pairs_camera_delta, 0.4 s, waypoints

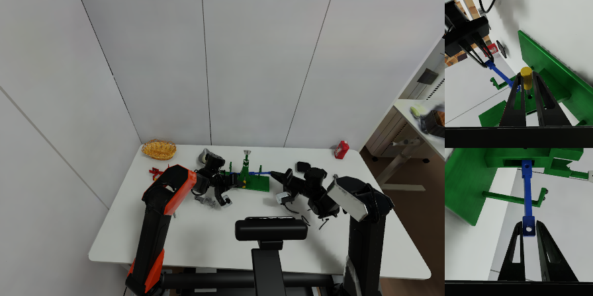R 221 111 847, -75 -32 58, -21 -71 -67, 14. L 87 156 841, 89 23 40, -47 45 76, 11. Camera 773, -1 -70 -71

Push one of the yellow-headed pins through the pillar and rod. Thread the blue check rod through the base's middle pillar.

R: position x=-12 y=+1 z=+4 rotation rx=-0.2 ry=+0.0 rz=+0.1 grip=-14 | L: position x=+0 y=+0 z=+0 rotation rx=+0.1 ry=-0.1 rz=-0.1 grip=-11
